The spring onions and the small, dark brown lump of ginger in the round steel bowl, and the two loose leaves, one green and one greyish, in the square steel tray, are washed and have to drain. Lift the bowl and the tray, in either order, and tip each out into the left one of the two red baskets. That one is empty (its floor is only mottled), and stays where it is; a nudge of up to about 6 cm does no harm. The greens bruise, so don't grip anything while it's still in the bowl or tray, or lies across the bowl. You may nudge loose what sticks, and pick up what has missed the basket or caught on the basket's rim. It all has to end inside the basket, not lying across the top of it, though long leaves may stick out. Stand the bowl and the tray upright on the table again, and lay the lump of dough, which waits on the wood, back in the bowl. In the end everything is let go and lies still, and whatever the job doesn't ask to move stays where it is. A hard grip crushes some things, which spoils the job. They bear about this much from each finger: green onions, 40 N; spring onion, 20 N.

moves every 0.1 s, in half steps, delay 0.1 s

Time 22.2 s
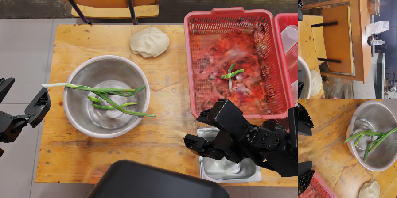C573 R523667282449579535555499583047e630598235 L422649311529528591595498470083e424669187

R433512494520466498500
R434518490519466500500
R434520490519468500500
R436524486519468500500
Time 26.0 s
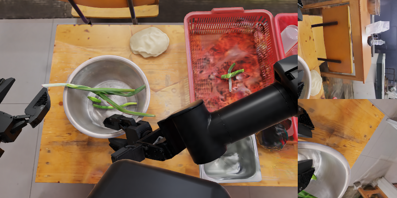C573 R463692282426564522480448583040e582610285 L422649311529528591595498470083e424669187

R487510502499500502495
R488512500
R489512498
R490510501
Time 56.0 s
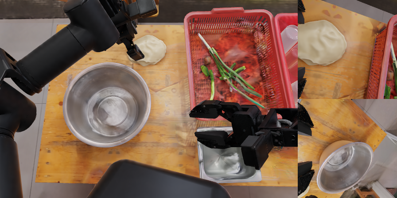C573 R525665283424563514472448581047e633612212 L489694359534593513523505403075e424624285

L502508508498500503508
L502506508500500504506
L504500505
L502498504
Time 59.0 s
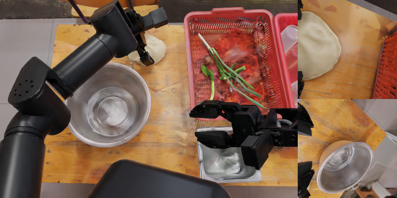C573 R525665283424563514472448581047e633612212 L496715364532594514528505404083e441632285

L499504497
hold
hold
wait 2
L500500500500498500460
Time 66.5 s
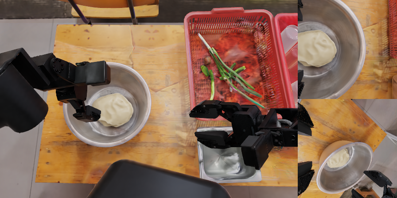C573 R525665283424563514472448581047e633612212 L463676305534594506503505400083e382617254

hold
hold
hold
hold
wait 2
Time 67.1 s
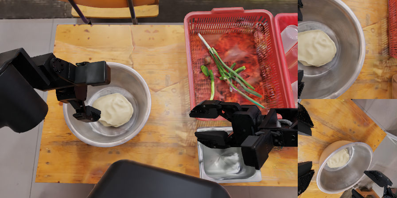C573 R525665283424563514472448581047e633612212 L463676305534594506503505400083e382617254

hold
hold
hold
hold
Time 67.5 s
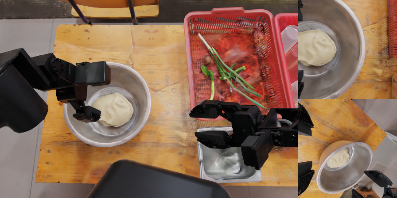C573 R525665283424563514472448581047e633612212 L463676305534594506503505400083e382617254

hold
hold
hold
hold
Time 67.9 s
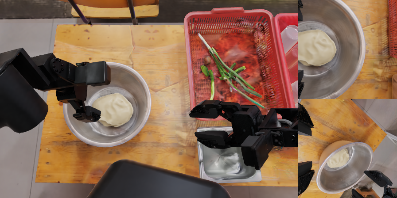C573 R525665283424563514472448581047e633612212 L463676305534594506503505400083e382617254

done
